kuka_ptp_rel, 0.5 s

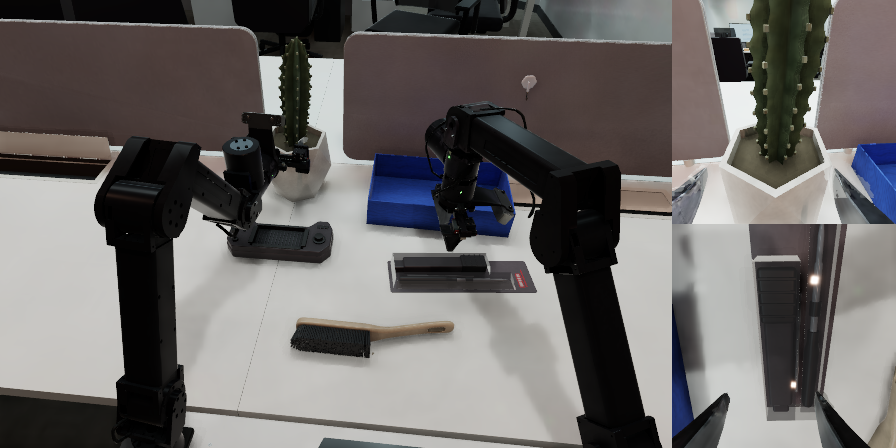R joints 24 132 127 -82 1 109, 414 -113 90, 0 0 -100, -99 -11 0, 63. L joints -8 111 61 51 0 1, 558 231 187, 99 -13 -3, -13 -99 1, 88. Camera -276 26 698, 75 8 -65, 11 -99 0

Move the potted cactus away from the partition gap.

R: PTP_REL {A1 0.06, A2 0.02, A3 0.08, A4 -0.06, A5 0.01, A6 0.07}
R: GRIP(62.1)
L: PTP_REL {A1 0.02, A2 0.04, A3 -0.14, A4 0.18, A5 0.04, A6 0.00}
